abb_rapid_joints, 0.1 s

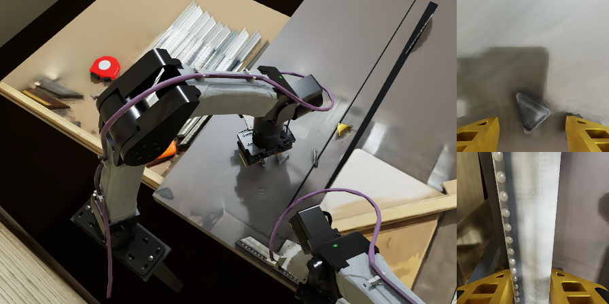R joints 59 103 59 -50 1 -34, 148 -73 13, -3 -7 -100, 100 4 -3, 22. L joints -23 112 74 -53 0 -84, 317 170 25, -1 0 -100, 87 -50 -1, 46. Camera -15 14 817, 33 25 -91, 59 -80 -1
T_ROB_R: MoveAbsJ [58.6,103.1,59.1,-50.2,0.9,-33.5], vmax, fine, tool0;
T_ROB_R: g_MoveTo 21.8;
T_ROB_L: MoveAbsJ [-23.5,111.7,74.0,-52.6,0.2,-83.8], vmax, fine, tool0;
T_ROB_L: g_MoveTo 45.6;

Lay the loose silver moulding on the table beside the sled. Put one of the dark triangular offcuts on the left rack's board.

T_ROB_R: MoveAbsJ [57.8,102.2,58.2,-46.8,1.9,-35.3], vmax, fine, tool0;
T_ROB_R: g_MoveTo 0.0;
T_ROB_L: MoveAbsJ [-23.9,111.6,74.2,-52.6,0.6,-84.4], vmax, fine, tool0;
T_ROB_L: g_MoveTo 45.3;
